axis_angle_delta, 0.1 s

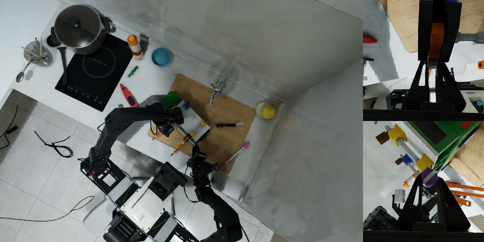R 344 1 165, 60 61 -52, -68 6 -73, 17. L 321 188 143, -1 -1 -100, -8 -100 1, 8. Camera 237 8 1458, 12 10 -99, 65 -76 1

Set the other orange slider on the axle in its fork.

right position: 0.1 0.7 0.0; rotation: -0.02 0.27 0.96 0.4; gripper: 0.0
left position: 0.0 0.0 0.0; gripper: 0.0
